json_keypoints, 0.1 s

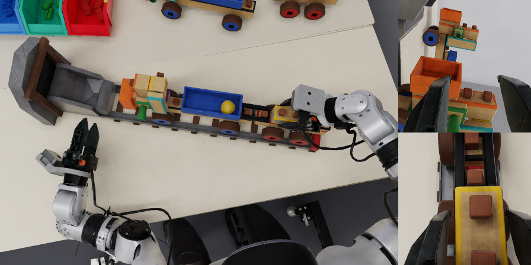R 315 -156 102, 24 66 -71, 94 -34 0, 43. L 360 260 113, 94 -34 0, 7 20 98, 35. Camera 138 62 822, 23 -4 -97, -17 -98 0
{"right": {"points": [285.9, -235.7, 186.7, 285.6, -145.4, 101.7, 344.5, -166.9, 101.8]}, "left": {"points": [247.2, 300.1, 112.9, 362.2, 265.1, 139.7, 358.1, 254.1, 85.5]}}

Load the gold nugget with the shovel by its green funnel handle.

{"right": {"points": [285.5, -235.9, 188.0, 284.7, -145.2, 103.3, 344.2, -166.8, 103.3]}, "left": {"points": [247.1, 300.2, 112.8, 362.1, 265.2, 139.6, 358.0, 254.2, 85.2]}}
